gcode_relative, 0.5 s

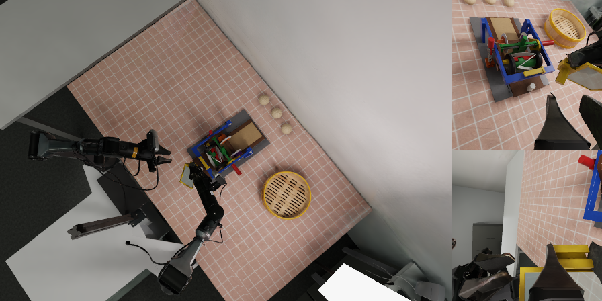R 311 -20 219, 21 90 -39, 11 -42 -90, 40. L 253 74 264, 56 -53 -63, -43 -84 33, 29. Camera 341 -178 1400, 9 11 -99, 78 -63 0

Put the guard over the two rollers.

T1 G91 G1 X-24.7 Y6.1 Z12.4 A2.9 B1.7 C3.9 S0.0
T2 G91 G1 X-25.2 Y-14.2 Z-6.1 A3.3 B-5.1 C-7.5 S29.2
